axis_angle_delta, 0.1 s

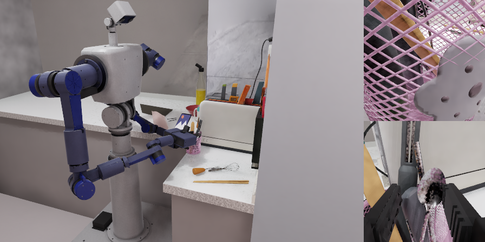R 364 120 114, 42 90 -11, 90 -43 -3, 29. L 344 145 37, 94 -34 -8, -34 -94 1, 81. Camera 756 -1148 670, -32 88 -34, 94 34 0

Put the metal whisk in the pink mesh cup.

right position: 0.1 -2.5 0.5; rotation: -0.69 0.67 -0.28 4.9; gripper: 2.8
left position: 0.0 0.0 0.0; gripper: 7.4
